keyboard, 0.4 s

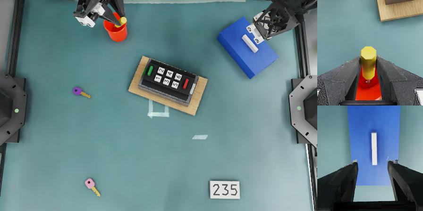R 251 629 330, -17 97 16, 81 5 58, 34. L -105 656 371, 48 83 -29, -52 0 -86, 15. Camera 769, -1 98 21, 100 1 0

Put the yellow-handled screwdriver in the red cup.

L> a3 f12 w2 x15
